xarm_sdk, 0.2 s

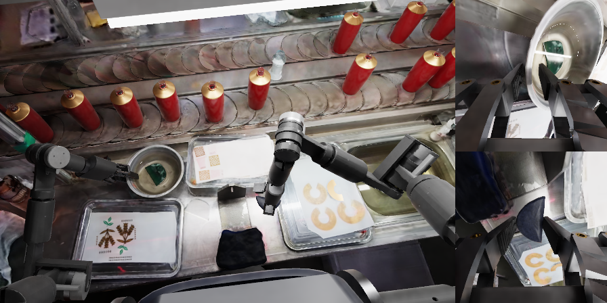R 320 -142 262, -5 1 -100, 95 -29 -5, 45. L 488 312 188, 9 -45 -89, 16 -87 46, 26. Camera 70 15 1171, 44 -5 -90, -11 -99 0
right.set_servo_cartesian([319.7, -142.0, 262.3, -177.1, 0.2, 73.0])
right.set_gripper_position(509)
left.set_servo_cartesian([487.5, 312.0, 188.1, 152.4, -0.4, 10.8])
left.set_gripper_position(298)

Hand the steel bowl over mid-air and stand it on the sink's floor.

right.set_servo_cartesian([320.7, -142.8, 263.1, -177.6, 0.3, 73.1])
right.set_gripper_position(0)
left.set_servo_cartesian([487.2, 311.6, 188.0, 152.2, -0.4, 10.7])
left.set_gripper_position(0)
